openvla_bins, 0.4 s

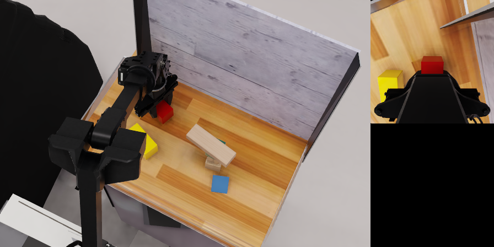R -53 -35 937, 2 42 91, 72 -63 28, 30. Camera 869, 0 -42 -91

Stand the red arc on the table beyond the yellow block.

131 127 128 130 132 131 0
